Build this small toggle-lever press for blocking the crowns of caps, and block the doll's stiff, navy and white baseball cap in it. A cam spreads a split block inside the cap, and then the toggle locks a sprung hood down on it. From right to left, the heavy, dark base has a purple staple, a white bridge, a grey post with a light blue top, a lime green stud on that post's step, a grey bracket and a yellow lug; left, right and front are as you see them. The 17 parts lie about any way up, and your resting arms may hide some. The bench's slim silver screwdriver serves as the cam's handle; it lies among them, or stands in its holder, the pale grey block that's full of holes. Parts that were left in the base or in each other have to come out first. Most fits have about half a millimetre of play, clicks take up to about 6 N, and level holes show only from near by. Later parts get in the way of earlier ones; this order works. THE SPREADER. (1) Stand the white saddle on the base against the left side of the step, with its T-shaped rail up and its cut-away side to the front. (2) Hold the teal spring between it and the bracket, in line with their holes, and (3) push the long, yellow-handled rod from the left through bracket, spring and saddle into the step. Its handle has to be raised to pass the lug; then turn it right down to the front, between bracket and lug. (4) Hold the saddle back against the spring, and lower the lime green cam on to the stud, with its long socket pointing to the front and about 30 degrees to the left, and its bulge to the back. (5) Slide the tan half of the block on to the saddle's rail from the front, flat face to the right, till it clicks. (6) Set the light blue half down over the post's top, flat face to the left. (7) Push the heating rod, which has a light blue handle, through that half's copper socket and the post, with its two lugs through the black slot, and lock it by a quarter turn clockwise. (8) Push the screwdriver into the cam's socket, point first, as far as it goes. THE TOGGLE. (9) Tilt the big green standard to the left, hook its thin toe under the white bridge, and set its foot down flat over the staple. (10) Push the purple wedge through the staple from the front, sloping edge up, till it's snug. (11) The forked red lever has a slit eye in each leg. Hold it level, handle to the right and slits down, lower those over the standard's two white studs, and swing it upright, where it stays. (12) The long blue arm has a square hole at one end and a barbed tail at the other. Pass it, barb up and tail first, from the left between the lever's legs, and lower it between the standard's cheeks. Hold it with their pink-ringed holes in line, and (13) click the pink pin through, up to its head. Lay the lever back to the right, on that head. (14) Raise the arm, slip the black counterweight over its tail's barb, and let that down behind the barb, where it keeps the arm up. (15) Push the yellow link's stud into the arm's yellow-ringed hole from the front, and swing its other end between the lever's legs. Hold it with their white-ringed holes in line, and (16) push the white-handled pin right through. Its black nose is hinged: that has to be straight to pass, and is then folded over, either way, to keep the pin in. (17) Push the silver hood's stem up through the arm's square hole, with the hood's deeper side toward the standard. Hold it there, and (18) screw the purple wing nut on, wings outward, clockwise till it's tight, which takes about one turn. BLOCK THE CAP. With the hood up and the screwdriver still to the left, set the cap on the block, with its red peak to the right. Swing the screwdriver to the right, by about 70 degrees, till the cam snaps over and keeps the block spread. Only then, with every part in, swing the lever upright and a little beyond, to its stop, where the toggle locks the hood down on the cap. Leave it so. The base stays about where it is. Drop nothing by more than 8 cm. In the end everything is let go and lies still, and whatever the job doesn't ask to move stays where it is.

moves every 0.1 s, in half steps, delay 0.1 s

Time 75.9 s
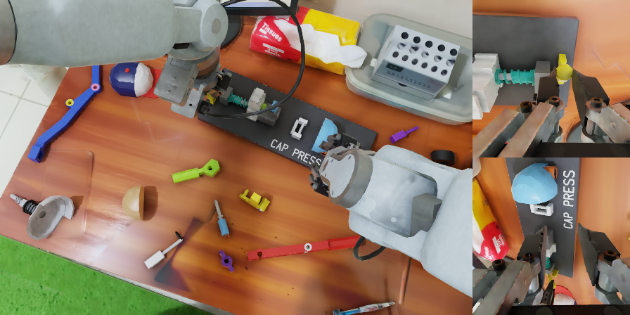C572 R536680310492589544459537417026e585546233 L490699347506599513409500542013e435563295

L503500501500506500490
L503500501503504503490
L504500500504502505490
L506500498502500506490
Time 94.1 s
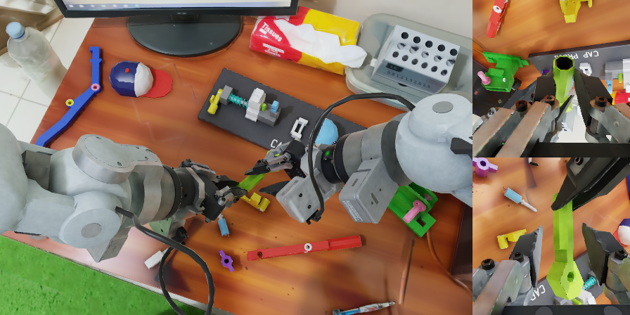C572 R507669296437578507442447561034e593554231 L505671294554581522438521576017e402544279

R496502502
hold
hold
hold
R500500500500500500465
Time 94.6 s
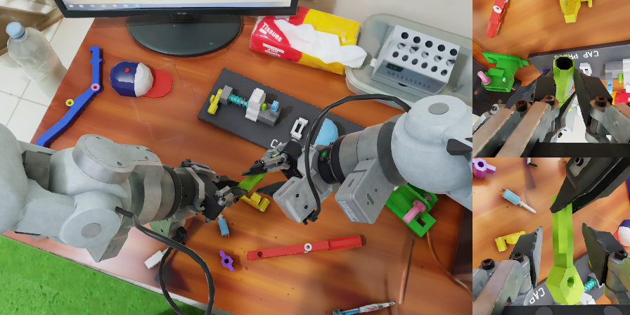C572 R507670296437577507442447562034e593556231 L505671294554581522438521576017e402544279

R500500500500500500465
R500500500500500500475
R500500500500500500483
R500500500500500500483
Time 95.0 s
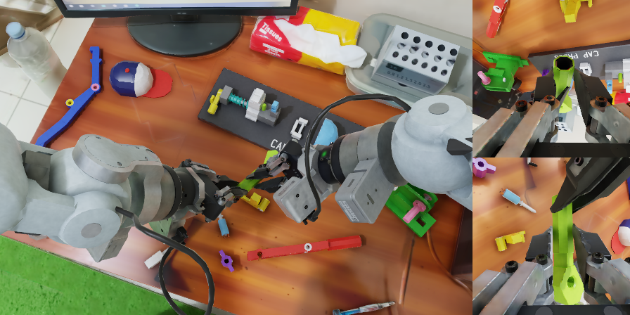C572 R507670296437577507442447562017e594556231 L505671294554581522438521576017e402544279

R500500500500500500483
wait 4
L500500500500500500514
L499500498500500500512
L499500498500500500510
hold
L492488497
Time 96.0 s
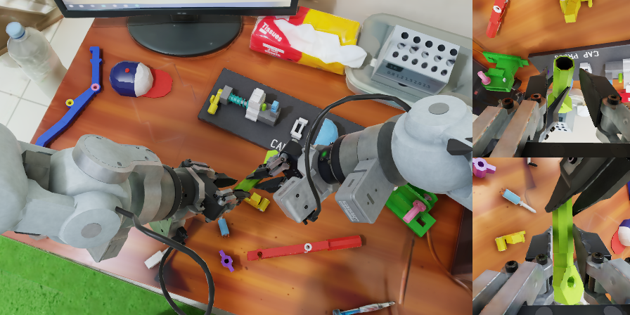C572 R507670296437577507442447562017e594556231 L505671294554581522439521576027e401544278

L484476493
L469454487
L455438480
L471458486
